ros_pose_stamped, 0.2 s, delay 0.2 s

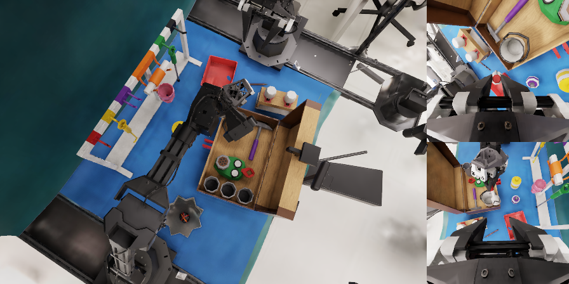R 3 -254 280, -1 70 -71, 100 2 1, 49. L -28 -102 178, -21 -40 -89, 47 76 -45, 17. Camera -118 201 891, 12 -22 -97, -87 -49 0
right_pose: {position: {x: 0.0033, y: -0.2538, z: 0.2799}, orientation: {x: -0.648, y: -0.660, z: -0.270, w: 0.269}}
right_gripper: {position: 0.0493}
left_pose: {position: {x: -0.0284, y: -0.1021, z: 0.1776}, orientation: {x: -0.261, y: -0.937, z: 0.229, w: 0.046}}
left_gripper: {position: 0.0173}

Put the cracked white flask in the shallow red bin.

right_pose: {position: {x: 0.0033, y: -0.2538, z: 0.2799}, orientation: {x: -0.648, y: -0.659, z: -0.270, w: 0.269}}
right_gripper: {position: 0.0503}
left_pose: {position: {x: 0.0299, y: -0.1671, z: 0.1540}, orientation: {x: -0.383, y: -0.885, z: 0.262, w: -0.034}}
left_gripper: {position: 0.0043}
